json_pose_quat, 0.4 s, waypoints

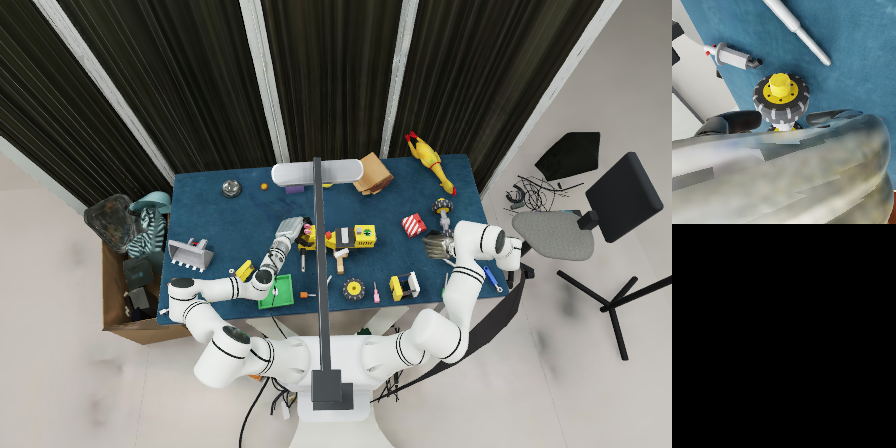R 394 -396 94, 47 -46 -75, 9 87 -48, 41, tips -7 86 128, -20 122 150, -18 82 83, -33 77 73, -53 77 67. L 440 58 100, 2 -69 -72, 100 2 1, 45, tips -4 88 142, 13 128 162, 19 77 104, 39 77 99, 54 76 80. Camera -154 7 1356, 45 -3 -89, -6 -100 0
{"right": {"position": [0.394, -0.396, 0.094], "rotation": [0.243, -0.019, 0.936, -0.252], "gripper": 0.041, "thumb": [-0.007, 0.086, 0.128], "index": [-0.020, 0.122, 0.150], "middle": [-0.018, 0.082, 0.083], "ring": [-0.033, 0.077, 0.073], "little": [-0.053, 0.077, 0.067]}, "left": {"position": [0.440, 0.058, 0.100], "rotation": [0.268, 0.650, 0.662, -0.259], "gripper": 0.045, "thumb": [-0.004, 0.088, 0.142], "index": [0.013, 0.128, 0.162], "middle": [0.019, 0.077, 0.104], "ring": [0.039, 0.077, 0.099], "little": [0.054, 0.076, 0.080]}}

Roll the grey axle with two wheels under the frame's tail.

{"right": {"position": [0.394, -0.412, 0.077], "rotation": [0.247, -0.035, 0.934, -0.258], "gripper": 0.049, "index": [-0.020, 0.121, 0.150]}, "left": {"position": [0.440, 0.059, 0.100], "gripper": 0.000}}
